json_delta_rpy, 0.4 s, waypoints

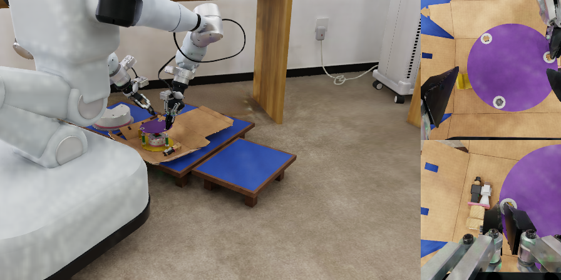R 368 -45 198, -50 -1 -87, 8 100 -6, 6. L 353 43 252, 55 -15 -82, -26 -96 0, 89. Camera -823 -1100 959, 73 51 -46, 58 -82 0

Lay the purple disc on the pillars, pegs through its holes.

{"right": {"position": {"x": -1.9, "y": -2.8, "z": -3.6}, "rotation": {"roll": -0.2, "pitch": -0.1, "yaw": -0.2}, "grip": 0.00}, "left": {"position": {"x": -0.2, "y": -0.1, "z": 0.0}, "grip": 0.90}}
